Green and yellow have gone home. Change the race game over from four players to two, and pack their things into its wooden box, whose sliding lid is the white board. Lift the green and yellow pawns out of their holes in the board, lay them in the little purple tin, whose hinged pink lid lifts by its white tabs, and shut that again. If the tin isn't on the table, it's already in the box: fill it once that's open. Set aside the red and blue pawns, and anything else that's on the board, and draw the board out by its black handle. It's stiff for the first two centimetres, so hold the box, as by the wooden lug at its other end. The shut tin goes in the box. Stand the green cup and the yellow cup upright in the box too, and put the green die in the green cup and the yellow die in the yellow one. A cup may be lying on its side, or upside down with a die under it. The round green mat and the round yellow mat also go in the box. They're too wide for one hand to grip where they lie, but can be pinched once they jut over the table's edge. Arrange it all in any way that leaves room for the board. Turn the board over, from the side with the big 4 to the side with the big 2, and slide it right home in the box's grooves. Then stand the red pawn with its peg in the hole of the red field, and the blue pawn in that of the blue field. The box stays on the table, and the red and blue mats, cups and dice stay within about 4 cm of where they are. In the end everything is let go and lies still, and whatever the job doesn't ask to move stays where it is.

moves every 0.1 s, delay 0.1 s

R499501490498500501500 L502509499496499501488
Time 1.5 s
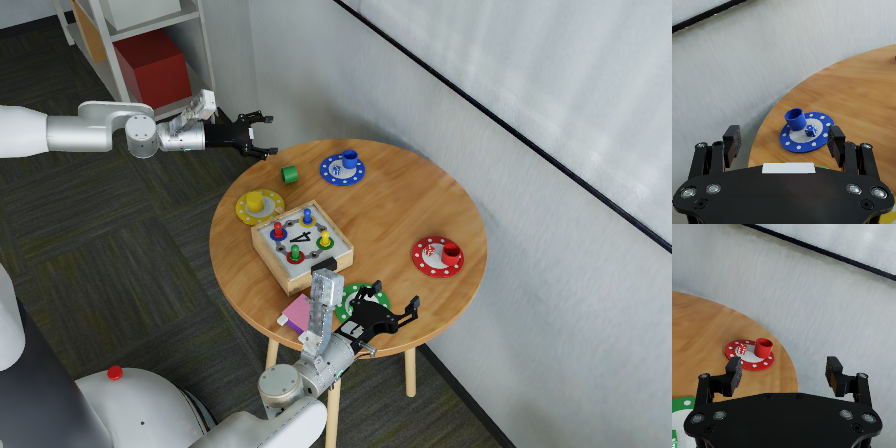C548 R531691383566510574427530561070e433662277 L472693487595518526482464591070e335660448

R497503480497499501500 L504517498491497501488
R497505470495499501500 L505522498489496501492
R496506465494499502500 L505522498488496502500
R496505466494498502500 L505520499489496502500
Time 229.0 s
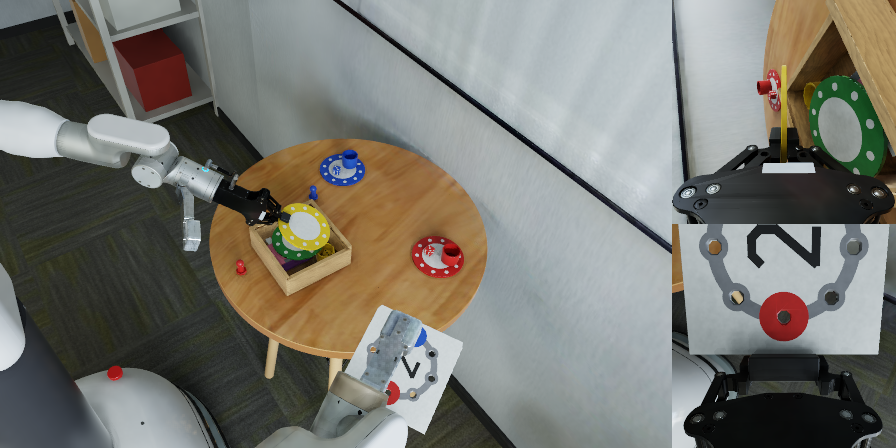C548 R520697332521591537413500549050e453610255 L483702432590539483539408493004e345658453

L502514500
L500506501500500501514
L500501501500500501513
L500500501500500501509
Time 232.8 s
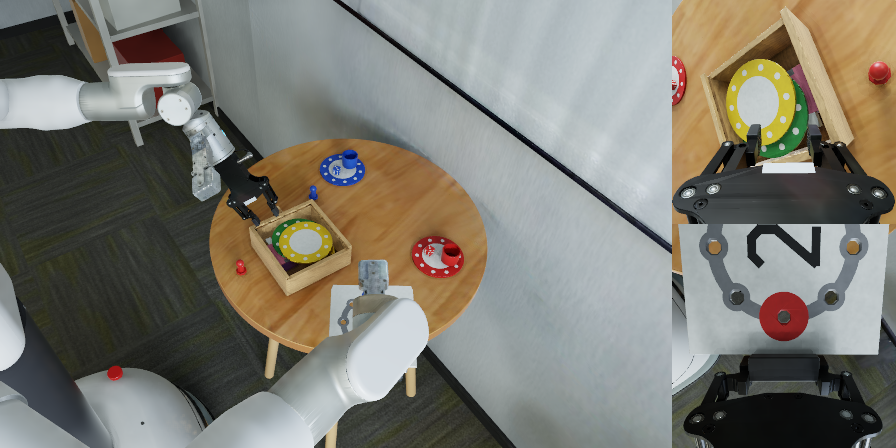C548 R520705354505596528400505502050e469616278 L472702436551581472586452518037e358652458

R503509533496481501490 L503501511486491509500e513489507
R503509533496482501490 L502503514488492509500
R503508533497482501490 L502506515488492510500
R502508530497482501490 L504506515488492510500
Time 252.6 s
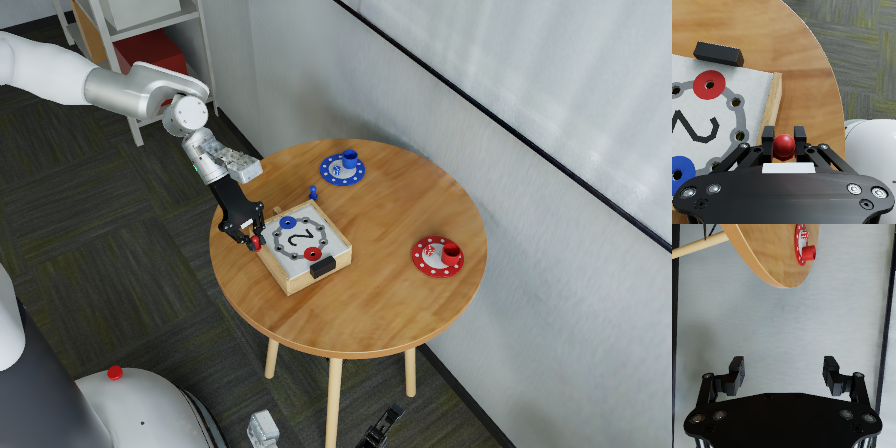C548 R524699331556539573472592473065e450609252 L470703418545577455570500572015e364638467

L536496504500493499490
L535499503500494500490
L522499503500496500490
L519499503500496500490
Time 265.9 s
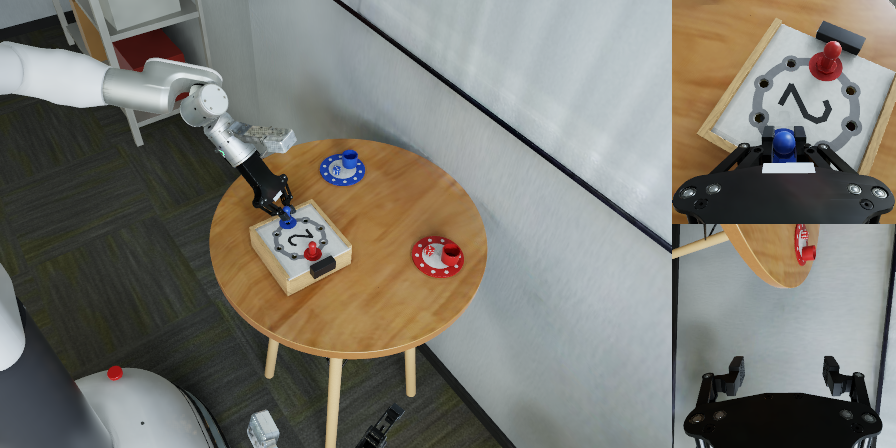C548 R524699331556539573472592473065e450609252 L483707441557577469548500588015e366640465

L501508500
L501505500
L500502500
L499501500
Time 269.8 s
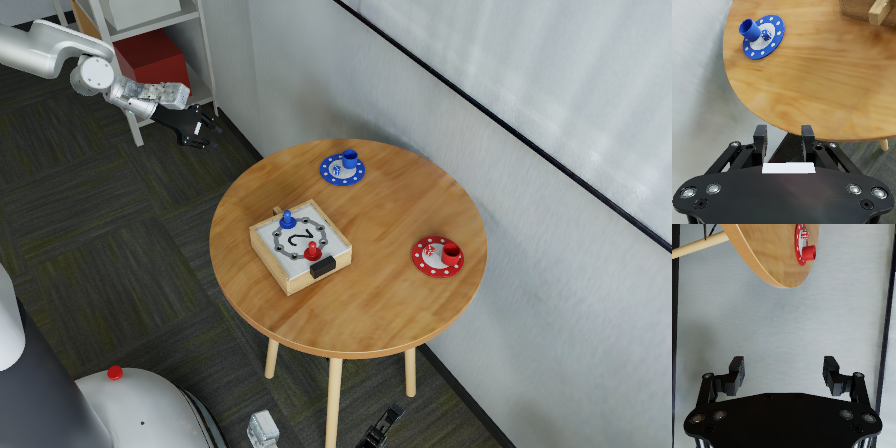C548 R524699331556539573472592473065e450609252 L441693484574566516524452584027e319617473

L493502504
L493501504501499500500
L492501506502499500500
L493502504
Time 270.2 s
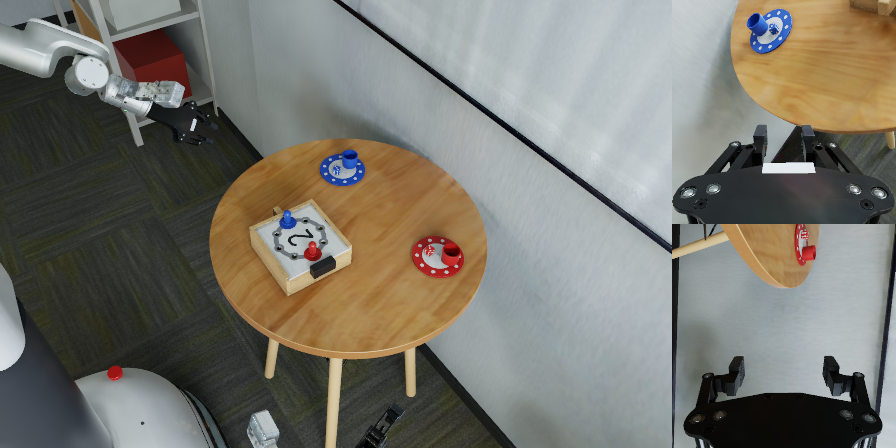C548 R524699331556539573472592473065e450609252 L439693486574565519523450583027e317615473

L493501505502499500500
L493501506
L495502502
L497502501
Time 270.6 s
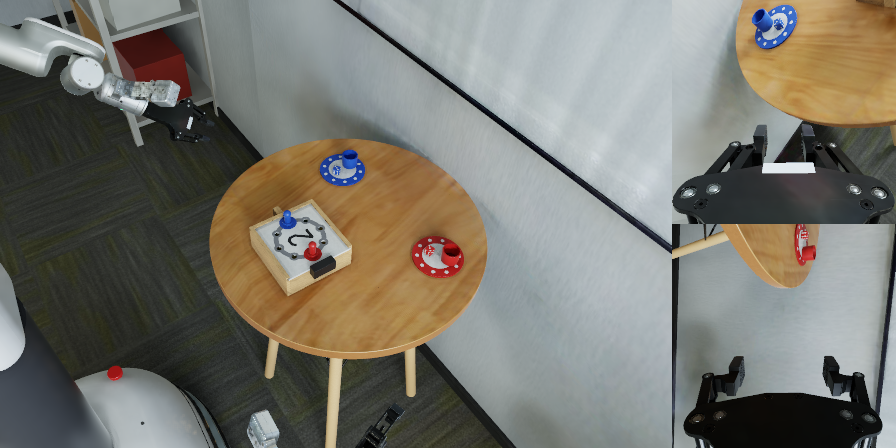C548 R524699331556539573472592473065e450609252 L437692488574564520522448583027e316613472

L498502500
L498502501
L498502500
L499502500
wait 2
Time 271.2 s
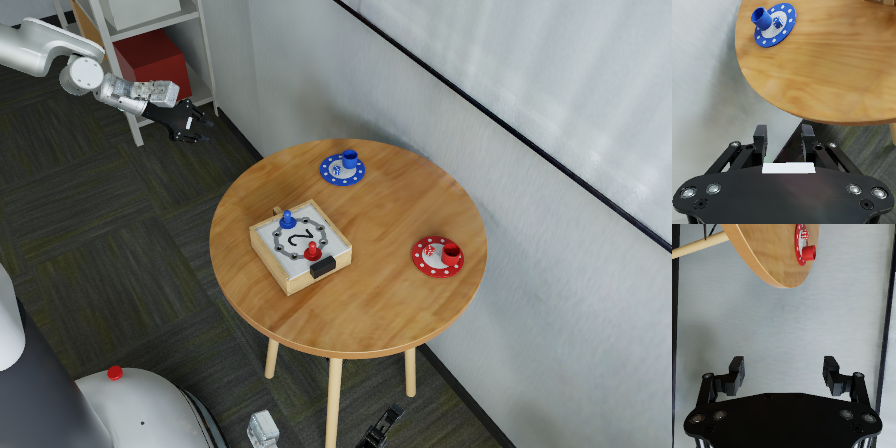C548 R524699331556539573472592473065e450609252 L437693488574564520522448583027e316613472

hold
hold
hold
hold
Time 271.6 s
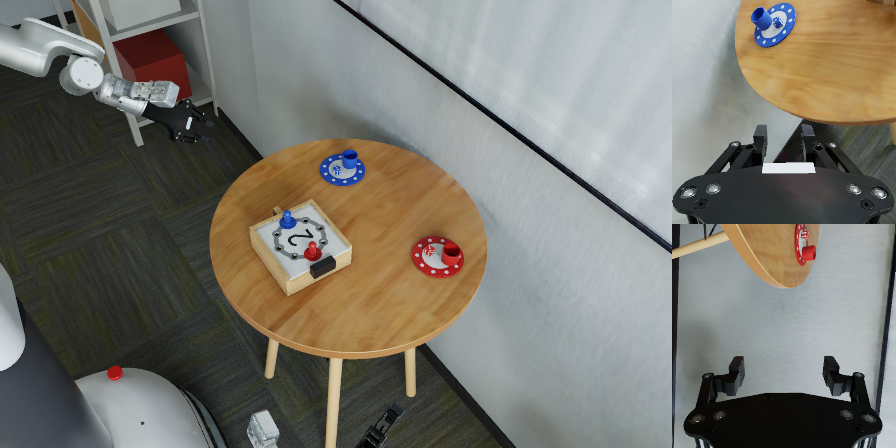C548 R524699331556539573472592473065e450609252 L437693488574564520522448583027e316613472

hold
hold
hold
hold
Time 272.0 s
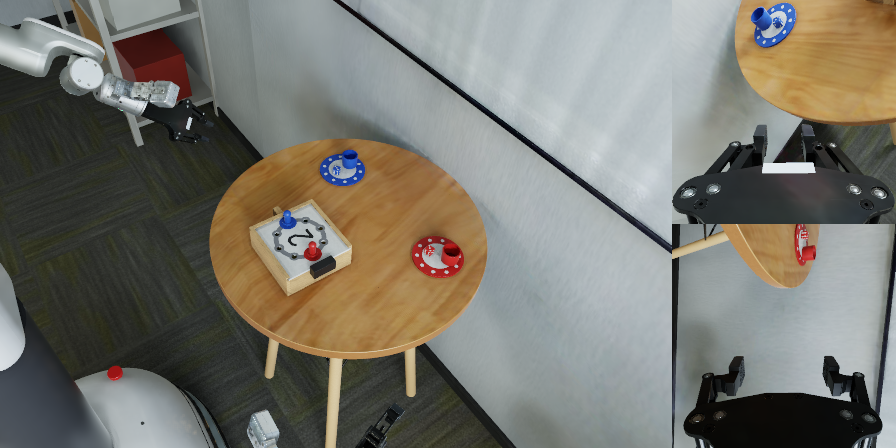C548 R524699331556539573472592473065e450609252 L437693488574564520522448583027e316613472

hold
hold
hold
hold
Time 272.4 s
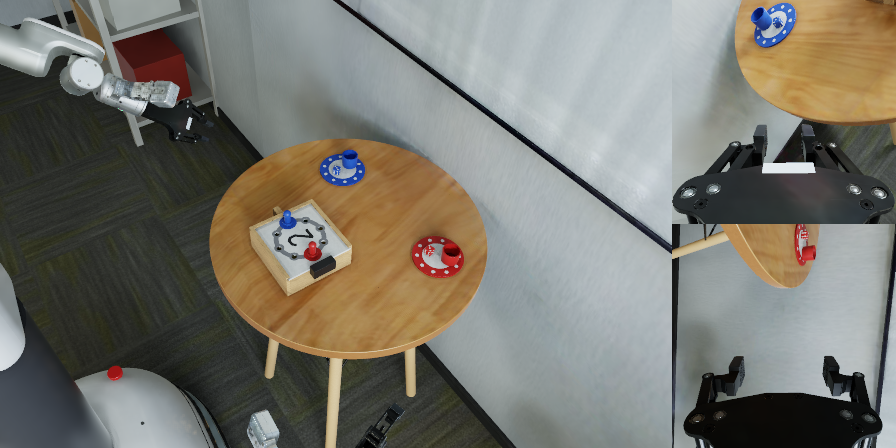C548 R524699331556539573472592473065e450609252 L437693488574564520522448583027e316613472

done
